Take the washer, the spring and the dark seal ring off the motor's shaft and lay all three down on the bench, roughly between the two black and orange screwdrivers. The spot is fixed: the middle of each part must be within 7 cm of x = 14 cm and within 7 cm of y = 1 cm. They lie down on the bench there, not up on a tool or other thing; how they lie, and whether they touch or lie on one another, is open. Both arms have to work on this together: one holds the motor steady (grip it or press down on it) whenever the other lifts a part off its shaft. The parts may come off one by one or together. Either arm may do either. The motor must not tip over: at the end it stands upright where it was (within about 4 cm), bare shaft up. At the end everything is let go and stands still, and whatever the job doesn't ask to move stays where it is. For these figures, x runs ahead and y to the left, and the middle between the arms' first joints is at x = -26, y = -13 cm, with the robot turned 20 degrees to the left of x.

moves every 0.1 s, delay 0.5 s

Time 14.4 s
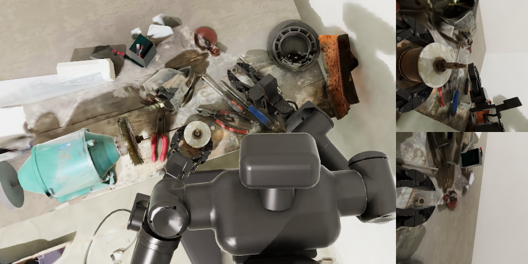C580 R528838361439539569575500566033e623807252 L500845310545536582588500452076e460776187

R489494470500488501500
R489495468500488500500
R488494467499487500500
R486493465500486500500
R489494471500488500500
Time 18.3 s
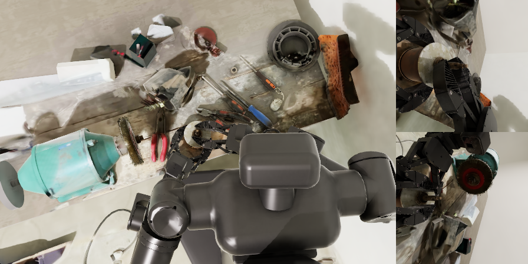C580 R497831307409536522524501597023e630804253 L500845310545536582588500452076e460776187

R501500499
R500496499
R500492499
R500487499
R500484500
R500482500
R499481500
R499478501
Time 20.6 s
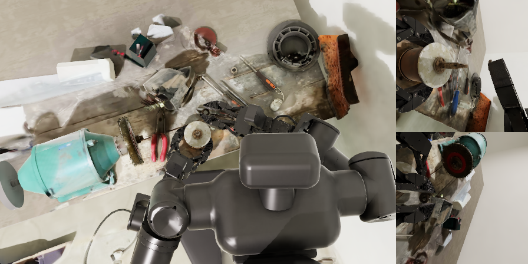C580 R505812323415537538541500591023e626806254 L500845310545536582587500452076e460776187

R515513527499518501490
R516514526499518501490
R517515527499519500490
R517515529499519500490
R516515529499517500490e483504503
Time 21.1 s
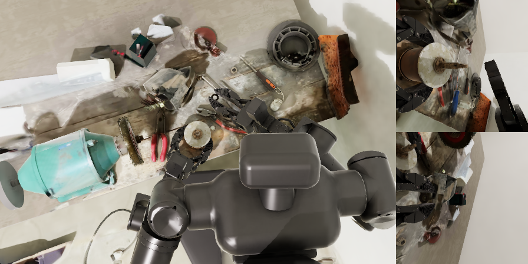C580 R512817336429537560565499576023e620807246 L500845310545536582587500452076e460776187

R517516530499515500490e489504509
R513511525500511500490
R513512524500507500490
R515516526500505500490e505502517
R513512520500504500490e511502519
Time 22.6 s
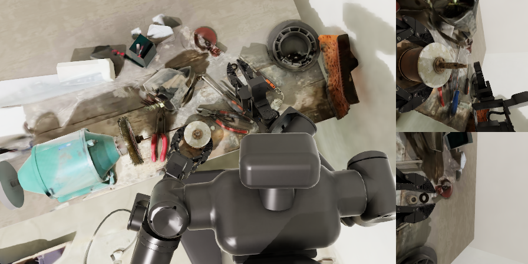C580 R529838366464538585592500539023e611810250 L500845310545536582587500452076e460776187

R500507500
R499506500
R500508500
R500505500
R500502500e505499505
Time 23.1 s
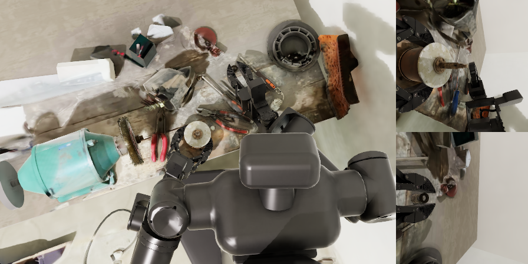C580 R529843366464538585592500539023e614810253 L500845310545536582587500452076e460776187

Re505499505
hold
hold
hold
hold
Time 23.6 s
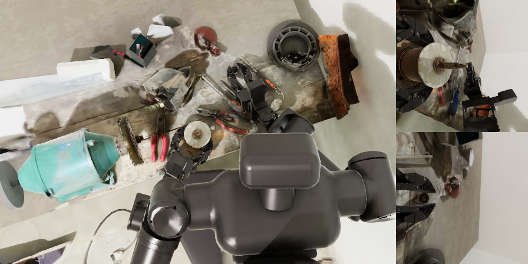C580 R529846366464538585592500539023e615810254 L500845310545536582587500452076e460776187

R500500500500500500514 L500500500500500500527
R500500500500500500511 L500500500500500500527
R500499500500500500508 L500499500500500500524
L500499500500500500511
R500490500 L496496493
R500481500e507498507 L492493486
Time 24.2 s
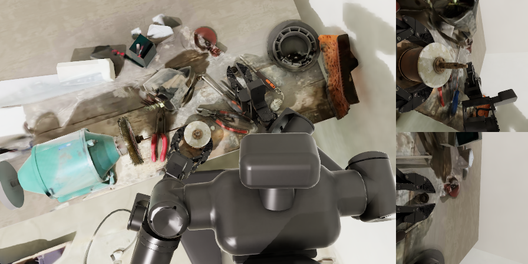C580 R529846366464538585592500539024e616809255 L500845310545536582588500452078e460776187

R501467499e509498507 L488483479
R501459497 L486473475
R502459493 L490467481
R505463492 L494466488
R504480494 L498478495
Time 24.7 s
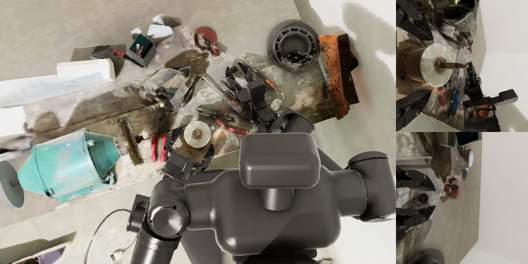C580 R529843366464539585592501539032e617809255 L499844307545536582588500452103e459772185

R501493498 L500493498
R501501499
R501501499
R501501499
hold
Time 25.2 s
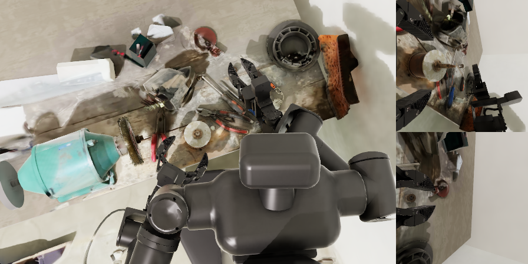C580 R530826363463538585592500539032e619808256 L495831300545536582588500452103e458759180

hold
hold
hold
hold
hold
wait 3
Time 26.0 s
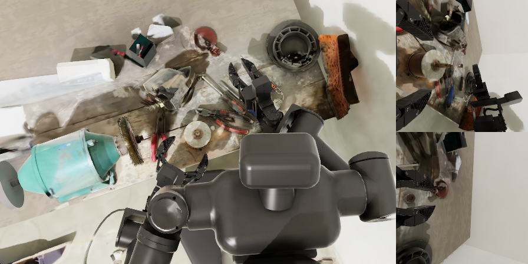C580 R530827363464538585592500539032e620808256 L495831300545536582588500452103e457758180

hold
hold
hold
hold
hold
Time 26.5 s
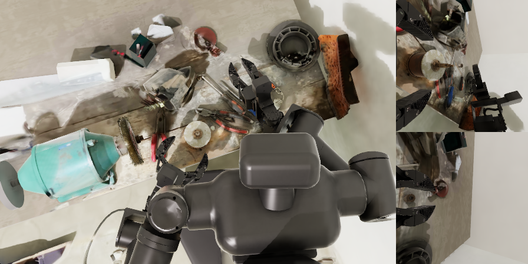C580 R530827363464538585592500539032e620808256 L495831300545536582588500452103e457758180

hold
hold
hold
hold
hold
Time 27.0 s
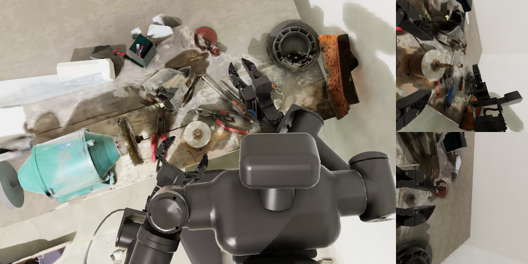C580 R530827363464538585592500539032e620808256 L495831300545536582588500452103e457758180

done
